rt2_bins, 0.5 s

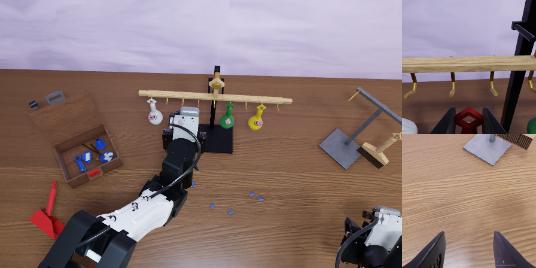R 203 -299 185, 77 -15 -62, -19 -98 0, 38. L 463 86 210, 99 -6 -14, -7 -100 -2, 24. Camera 66 59 849, 47 -1 -88, 1 -100 2

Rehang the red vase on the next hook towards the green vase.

0 128 128 128 128 128 128 154 130 111 127 129 128 129 207
